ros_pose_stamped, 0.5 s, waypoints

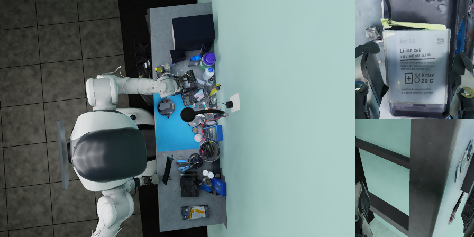R 126 -219 -21, 83 4 -55, 55 3 83, 100. L 372 331 44, 46 21 -86, 24 -97 -11, 68. Camera 276 14 1510, 3 8 -100, 99 -12 2
right_pose: {position: {x: 0.1259, y: -0.2187, z: -0.0211}, orientation: {x: 0.607, y: 0.639, z: 0.343, w: 0.326}}
right_gripper: {position: 0.0997}
left_pose: {position: {x: 0.3724, y: 0.3315, z: 0.0444}, orientation: {x: -0.959, y: -0.101, z: -0.251, w: 0.084}}
left_gripper: {position: 0.0677}

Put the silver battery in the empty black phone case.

right_pose: {position: {x: 0.1494, y: -0.2169, z: -0.0295}, orientation: {x: 0.606, y: 0.641, z: 0.343, w: 0.324}}
right_gripper: {position: 0.1005}
left_pose: {position: {x: 0.3712, y: 0.3306, z: 0.0300}, orientation: {x: -0.960, y: -0.099, z: -0.250, w: 0.084}}
left_gripper: {position: 0.0502}
